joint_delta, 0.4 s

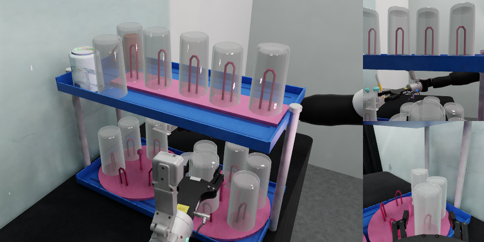R joints 34 26 -28 -48 38 -14 50, 621 -157 138, 65 76 1, 76 -65 0, 71. L joints -12 53 30 -89 -60 -13 -62, 401 94 213, 15 -98 12, -99 -15 1, 55. Camera 165 589 631, 44 -75 -49, -86 -50 0

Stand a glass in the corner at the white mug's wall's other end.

R500500500500500500500501 L483620442488393552418489
